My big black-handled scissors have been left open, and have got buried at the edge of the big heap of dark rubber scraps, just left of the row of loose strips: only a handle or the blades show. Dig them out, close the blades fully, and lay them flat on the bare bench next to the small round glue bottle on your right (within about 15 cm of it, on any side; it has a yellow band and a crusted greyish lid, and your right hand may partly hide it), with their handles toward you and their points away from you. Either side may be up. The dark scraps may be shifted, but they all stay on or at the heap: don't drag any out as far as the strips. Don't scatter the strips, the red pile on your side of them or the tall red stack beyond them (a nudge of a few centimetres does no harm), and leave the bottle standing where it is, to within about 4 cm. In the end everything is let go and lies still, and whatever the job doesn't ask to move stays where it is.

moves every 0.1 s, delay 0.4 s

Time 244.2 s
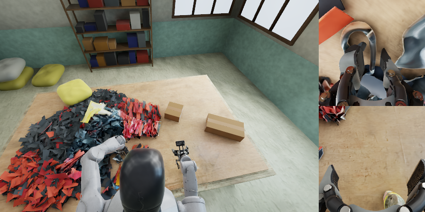C548 R549779379489557582599500513121e559774256 L418829385500600500428500430017e401710331

L501501499500500500490
hold
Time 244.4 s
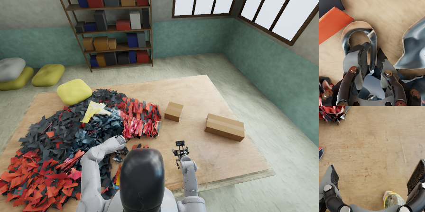C548 R549779379489557582599500513121e559774256 L418829385500600500428500430011e401710331

hold
hold
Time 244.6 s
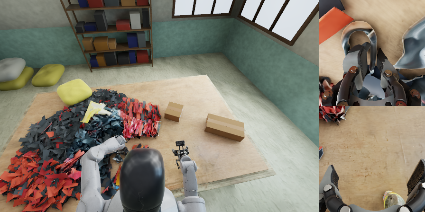C548 R549779379489557582599500513121e559774256 L418829385500600501428500430011e401710331

hold
R510500490500496500500 L500493498505500494490
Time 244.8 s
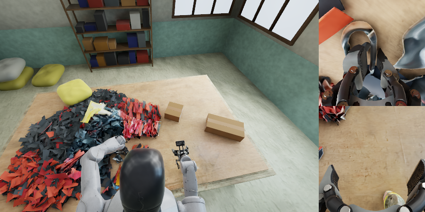C548 R549779379489557582599500513121e559774256 L418829385500600501428500430011e401710331

R521500480500492500500 L499485498511500488490
R531501474500492499500 L497479497513499485490
R531502474500492499500 L498476500513499485490
R530502474499492499500 L498475500513499485490
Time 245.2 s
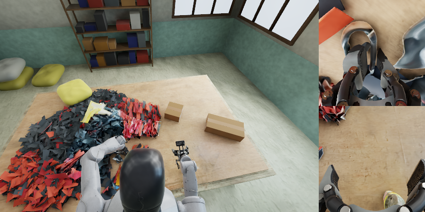C548 R549779378487557581599501515121e560774255 L418828385501600502428502431011e399709330

R530502474499492498500 L497475500514499485490
R530502474499491498500 L496474497512499484490
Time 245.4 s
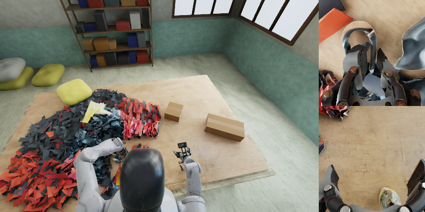C548 R552778376483556581598501520121e562773252 L418827384507599508428511431011e393707328

R531503474499491499500 L495473496511500483490
R531502474499492499500 L494473496511500483491
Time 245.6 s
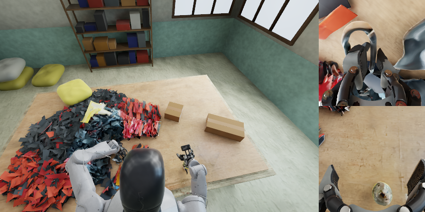C548 R557778371477556580596501527121e566772247 L418823383518597517430525433011e385704323

R528503476499493499500 L493476496509500485490
R519502484500496499500 L495484497506500491490
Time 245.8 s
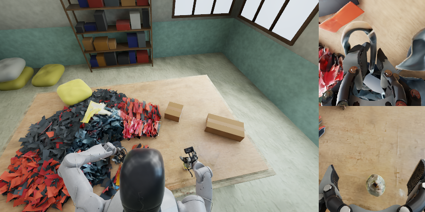C548 R564778364471556577594501535121e571769242 L418818382531591528435542436011e376702316

R510502493 L499484498499501493490e493501489
R502501498e507495497 L503481499494503492491
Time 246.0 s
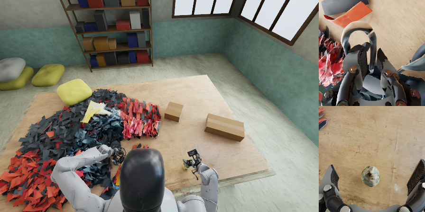C548 R569778359465556575591500542121e575766239 L417813381542584535441555441011e370701309

Re508495498 L502479504494503493491
L502482505495502495491
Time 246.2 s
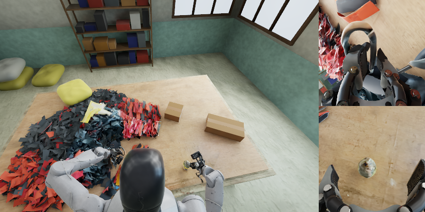C548 R573778356462556574589500545121e578764236 L416809380549578539445562444011e367701305

L504484505496502495491
L504486505497502496491
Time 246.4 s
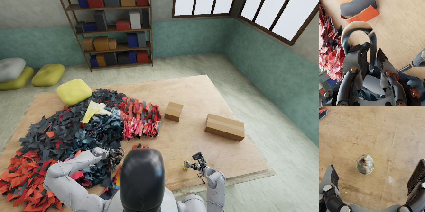C548 R575779354462556573589499546121e578763235 L416808378553577537448564443011e365701303

L502488505498502497491
L503488505498501497491
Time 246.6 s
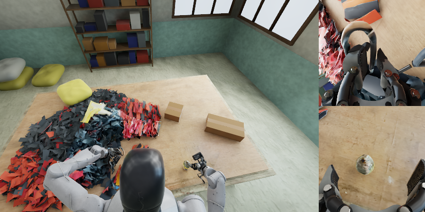C548 R575778354462556574589499546121e580762234 L416804378557576532450563441011e365701303

Re507495499 L503489505497501497491
Re508495498 L503488505497502497491
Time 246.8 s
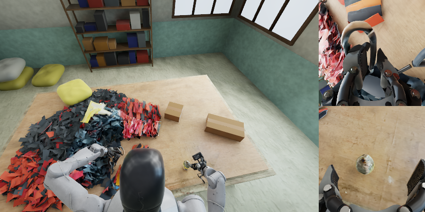C548 R575779354462556573589499546121e580762234 L417802377561575528451562439011e366700303

L502491506
L501494506
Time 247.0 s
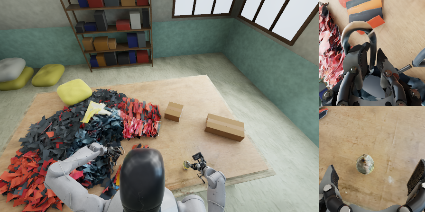C548 R575779354462556573589499546121e580762234 L418801377562574525451562439011e366700304

L501495504
L501495504
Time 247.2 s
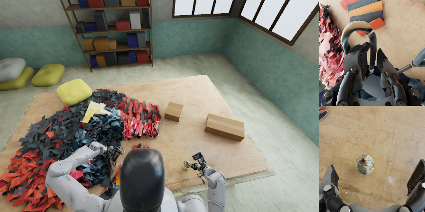C548 R575779354462556573589500546121e581761234 L418799377565573521452561437011e367700305

L501495504
L501495504
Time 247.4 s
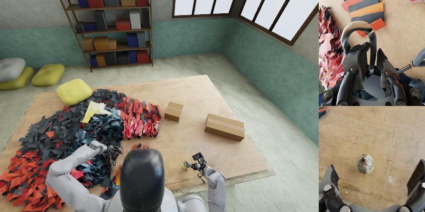C548 R575779354462557573589500546121e581760233 L418798378565573520451560437011e367700306

L501496503
L500498501
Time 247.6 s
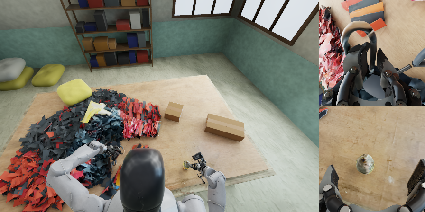C548 R575779354462557573589500546121e581760233 L418798378565573520451560437011e367700306

hold
hold
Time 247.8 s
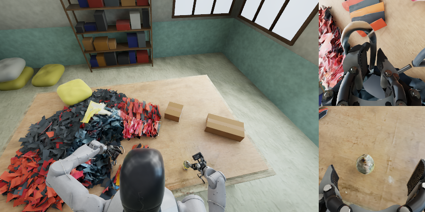C548 R575779354462557573589500546121e581760233 L418798378565573520452561437011e367700306

hold
hold
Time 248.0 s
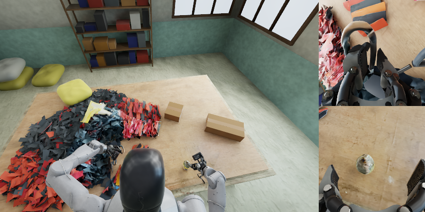C548 R575779354462557573589500546121e581760233 L418797378565573520452561437011e367700306

L515499497497502501491
L529497493493504501491
L539495492492506501491
L537495492492506501491
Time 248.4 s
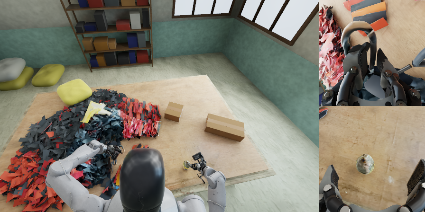C548 R575779354462557573589500546121e581760233 L418797378565573521452561437011e367700306

L536495491492507501491
L535494490492507501491
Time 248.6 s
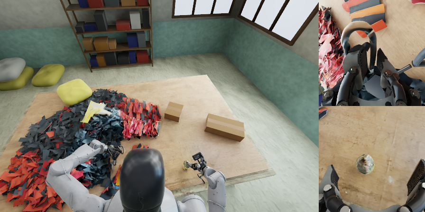C548 R575779354462557573589500546121e581760233 L419798378565574519451559436011e368699306

L531491488493509504491
L525490487495510505491e511496510
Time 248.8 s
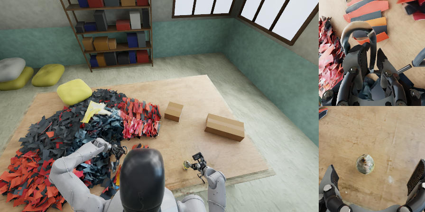C548 R575779354462557573589500546121e581760233 L429796376565575510448554434011e371698310

L521490488497509504491e508497507
L512496493499505502491
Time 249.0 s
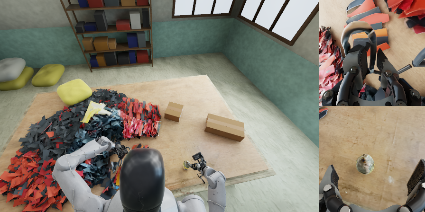C548 R575779354462557573589500546121e581760233 L434796374565576504445550433011e373698313

L509497493499505502491
L507496493499505503491
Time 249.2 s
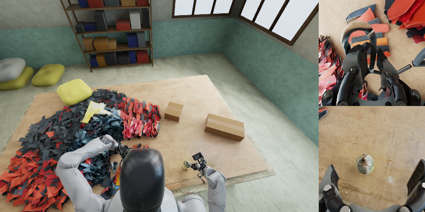C548 R575779354462557573589500546121e581760233 L442793371562578495439544434011e377697317

L509495492498505503491
L507497493498504502491
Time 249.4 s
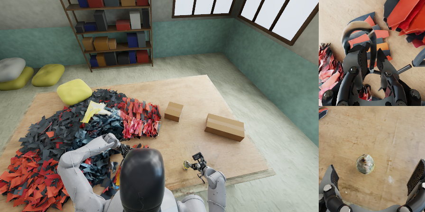C548 R575779354462557573589500546121e581760233 L445792370560579490435542437011e378696318

L505498494499503502491
L504499494499503502491
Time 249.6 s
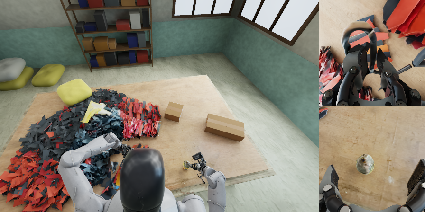C548 R575779354462557573589500546121e581760233 L447791369559580488432540439011e379696319

L504499495499503502491
L504499495499503502491
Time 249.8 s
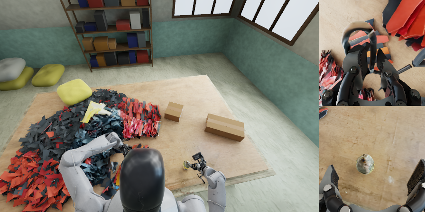C548 R575779354462557573589500546121e581760233 L448790367557581486430539440011e380695319

L503499495499503502491
L502500497
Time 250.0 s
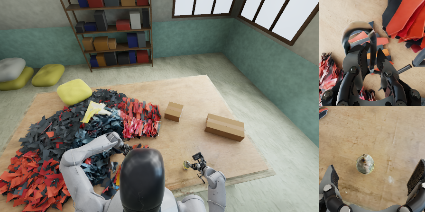C548 R575779354462557573589500546121e581760233 L450789366556581484429538441011e381694320

L500501498
L498502499
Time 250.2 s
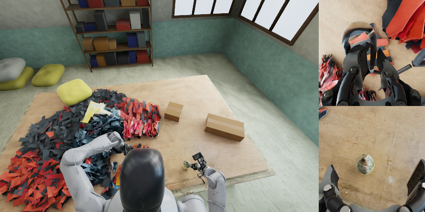C548 R575779354462557573589500546121e581760233 L451789366555582482427537442011e381694321

L498502499
L498502499
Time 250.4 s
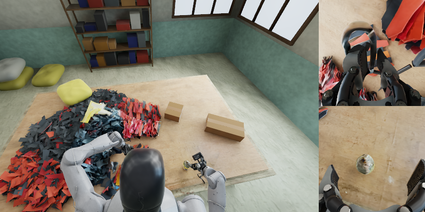C548 R575779354462557573589500546121e581760233 L452788365554582481426536443011e382693321

L498502499
hold
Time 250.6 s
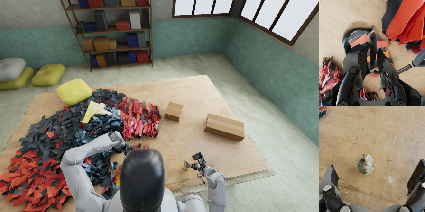C548 R575779354462557573589500546121e581760233 L452788365554582480425535444011e382693321

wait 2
L509503497503505505491
L517505494507510510491
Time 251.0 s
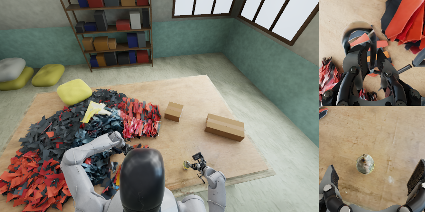C548 R575779354462557573589500546121e581760233 L452788365553582480425535444011e383693321

L525504491508514512491
L525503492508514512491
L525503493508513512491
L524504493508513512491
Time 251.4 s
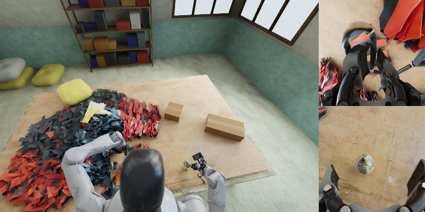C548 R575779354462557573589500546121e581760233 L452789365550584481423533445011e383692322

L524504493508513512491
L525504493508514512491e543485512
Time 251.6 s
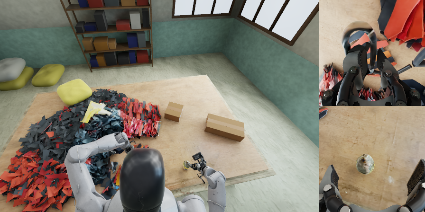C548 R575779354462557573589500546121e581760233 L457791362538591481414527457011e389690325

L525504493508514512491e548483511
L522504493509513513491
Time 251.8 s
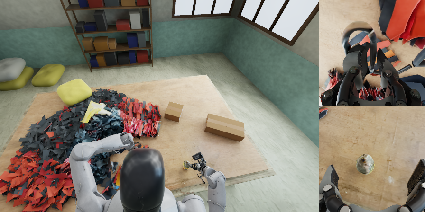C548 R575779354462557573589500546121e581760233 L462792361528595483408521466011e395689328

L521505493508513513491
L524505492507513512491e554489501
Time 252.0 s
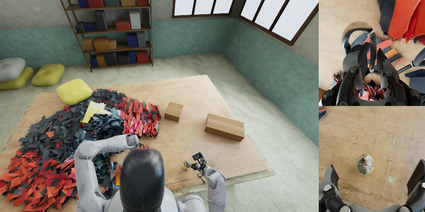C548 R575779354462557573589500546121e581760233 L466793360518597486404514475011e402687331

L525504494509513512491e559488497
L521504496509513514491
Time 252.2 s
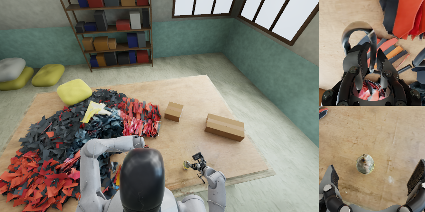C548 R575779354462557573589500546121e581760233 L471794359508599491401506485011e411684333

L521506494508513514491
L524507494508513512491
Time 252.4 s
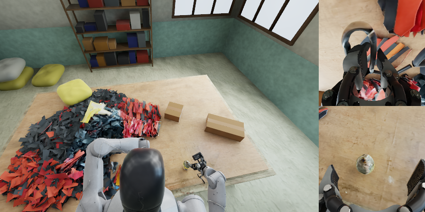C548 R575779354462557573589500546121e581760233 L475795357498600495400498494011e421683334

L525509492508513512491e561502480
L526510491508513513491e563504474
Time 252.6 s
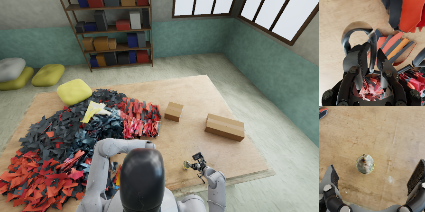C548 R575779354462557573589500546121e581760233 L479795356492600500400492501011e430681334

L528510493506515509491
L531513492503515504491
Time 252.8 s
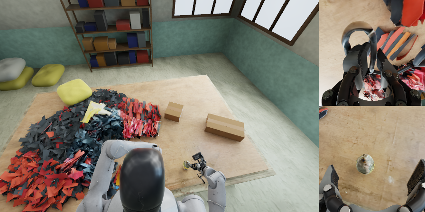C548 R575779354462557573589500546121e581760233 L484796355480598508403479511011e443681332

L530516490498514499491
L533519484494512495491
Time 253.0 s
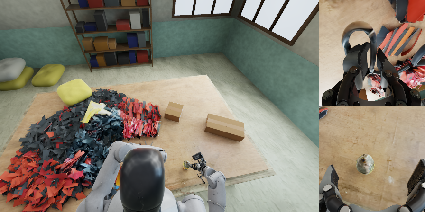C548 R575779354462557573589500546121e581760233 L488798353475596513405473516011e451682330

L528516487495510495491
L528516486494509495491
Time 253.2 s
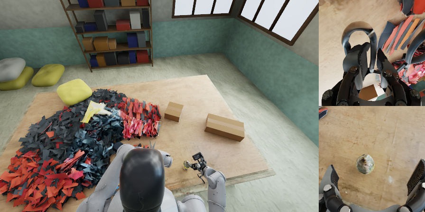C548 R575779354462557573589500546121e581760233 L494800352469593520410465525011e462683325

L530518486494510495491
L531519486494510494491
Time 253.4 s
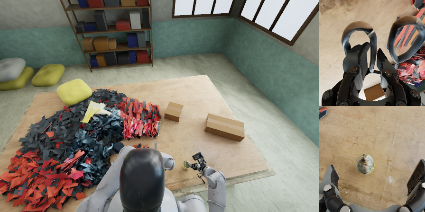C548 R575779354462557573589500546121e581760233 L502803350472593523413466536011e464689325

L531519484493510494491
L531519485494511495491
